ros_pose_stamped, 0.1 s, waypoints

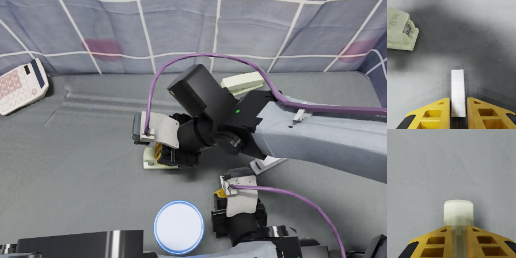R 219 71 70, -4 68 -73, 100 3 -3, 8. L 146 -70 18, 74 15 -65, 16 -99 -5, 11. Camera 53 2 554, 41 0 -91, 0 -100 0
right_pose: {position: {x: 0.2191, y: 0.0709, z: 0.0697}, orientation: {x: -0.653, y: -0.663, z: -0.246, w: 0.272}}
right_gripper: {position: 0.0083}
left_pose: {position: {x: 0.1463, y: -0.0697, z: 0.0179}, orientation: {x: -0.906, y: -0.065, z: -0.415, w: 0.055}}
left_gripper: {position: 0.0112}

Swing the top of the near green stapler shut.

right_pose: {position: {x: 0.2297, y: 0.0799, z: 0.0550}, orientation: {x: -0.665, y: -0.660, z: -0.244, w: 0.249}}
right_gripper: {position: 0.0087}
left_pose: {position: {x: 0.1482, y: -0.0763, z: 0.0204}, orientation: {x: -0.907, y: -0.076, z: -0.412, w: 0.043}}
left_gripper: {position: 0.0046}
